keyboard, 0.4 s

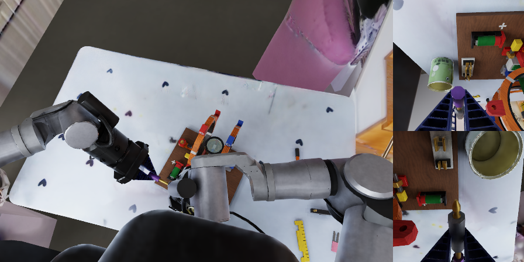R -57 753 117, -22 97 11, -46 0 -89, 17. L -133 754 156, 44 87 -23, 46 0 89, 16. Camera 915, 0 93 37, 100 0 0

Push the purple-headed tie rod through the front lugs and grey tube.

R> d7 s4 l1 x17 L> a7 w4 x16
